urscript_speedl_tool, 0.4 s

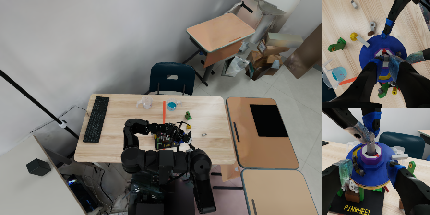R 149 1033 349, -33 -8 94, 94 -3 33, 46. L 143 999 362, 44 89 10, -44 32 -84, 8. Camera 1268, 2 87 50, 100 -2 0

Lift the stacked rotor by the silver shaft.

speedl(in_tool([0.000, 0.000, 0.026, 0.00, 0.00, 0.00]), a=5) # right
rq_move(126) # right
speedl(in_tool([0.000, 0.000, 0.000, 0.00, 0.00, 0.00]), a=5) # left
rq_move(255) # left
